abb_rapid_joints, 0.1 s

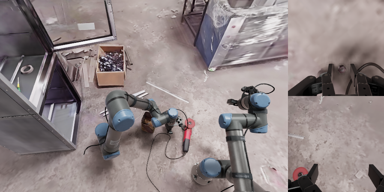R joints -72 -54 -112 -76 81 16, 379 -443 424, 48 -1 -88, -1 -100 1, 88. L joints -136 -108 -120 -41 90 14, 245 -61 16, 0 0 -100, -87 -49 0, 34. Camera -365 -62 1357, 54 19 -82, 33 -94 0
T_ROB_R: MoveAbsJ [-71.9,-54.2,-111.9,-76.1,81.1,15.6], vmax, fine, tool0;
T_ROB_R: g_MoveTo 87.6;
T_ROB_L: MoveAbsJ [-136.4,-108.3,-120.3,-41.2,90.2,13.6], vmax, fine, tool0;
T_ROB_L: g_MoveTo 34.5;

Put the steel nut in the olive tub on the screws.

T_ROB_L: MoveAbsJ [-136.3,-108.3,-120.5,-41.1,90.2,13.7], vmax, fine, tool0;
T_ROB_L: g_MoveTo 0.0;
